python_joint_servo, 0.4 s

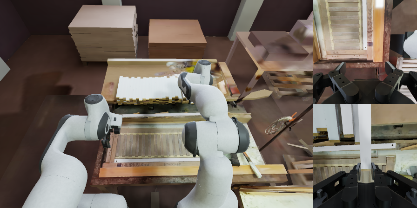R joints 14 18 -22 -101 8 117 -55, 631 -290 268, -1 0 -100, -1 -100 0, 22. L joints -1 -40 0 -153 0 112 44, 328 225 315, -2 0 -100, -100 0 2, 85. Camera -87 0 1126, 63 -3 -78, -3 -100 2
right.servo_j([0.250, 0.309, -0.390, -1.761, 0.133, 2.037, -0.961])
right.gripper.move(0.022)
left.servo_j([-0.014, -0.701, -0.005, -2.667, 0.003, 1.947, 0.769])
left.gripper.move(0.085)

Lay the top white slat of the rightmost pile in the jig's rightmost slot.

right.servo_j([0.258, -0.001, -0.418, -2.130, 0.002, 2.125, -0.939])
right.gripper.move(0.010)
